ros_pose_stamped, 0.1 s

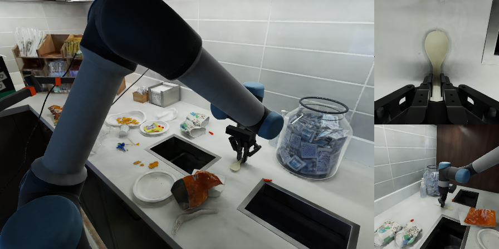R 647 -12 22, 0 0 -100, -11 99 0, 11. Camera 18 -344 527, 61 64 -47, 72 -69 0
pose: {position: {x: 0.6471, y: -0.0117, z: 0.0221}, orientation: {x: 0.056, y: -0.998, z: 0.000, w: 0.001}}
gripper: {position: 0.0113}

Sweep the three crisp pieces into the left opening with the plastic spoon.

pose: {position: {x: 0.6440, y: -0.0052, z: 0.0529}, orientation: {x: 0.086, y: -0.996, z: 0.001, w: -0.004}}
gripper: {position: 0.0000}
